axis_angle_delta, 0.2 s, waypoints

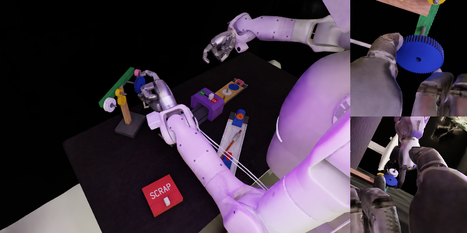R 515 -58 235, -57 71 -41, -82 -42 39, 47, tips -61 -66 200, -55 -119 199, -28 -77 100, -9 -79 93, 10 -87 83. L 574 271 237, 89 44 -10, 31 -45 84, 59, tips -57 63 199, -57 134 200, -23 75 103, -3 77 97, 16 85 87. Camera 59 525 703, 52 -42 -75, -63 -78 -1

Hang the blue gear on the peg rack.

right position: 0.0 0.0 0.0; gripper: 5.0; thumb: 0.0 0.0 0.0; index: 0.0 0.0 0.0; little: 0.0 0.0 0.0
left position: 0.4 0.0 0.0; rotation: 0.59 -0.50 0.63 0.6; gripper: 1.7; thumb: 0.0 -0.1 0.0; index: 0.0 0.0 0.0; little: 0.0 0.0 0.0
